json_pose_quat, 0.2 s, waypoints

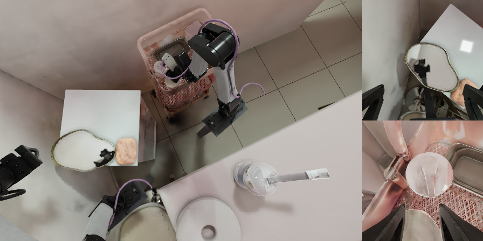R 359 -257 64, 63 22 -74, 30 -95 -3, 40. L 272 349 422, 45 -3 -89, -3 -100 1, 89. Camera 2 -3 969, 12 -14 -98, -65 -76 3
{"right": {"position": [0.359, -0.257, 0.064], "rotation": [0.066, -0.923, -0.137, -0.352], "gripper": 0.040}, "left": {"position": [0.272, 0.349, 0.422], "rotation": [0.010, 0.973, -0.014, 0.232], "gripper": 0.089}}

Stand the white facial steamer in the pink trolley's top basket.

{"right": {"position": [0.378, -0.257, 0.087], "rotation": [0.062, -0.904, -0.143, -0.398]}, "left": {"gripper": 0.090}}
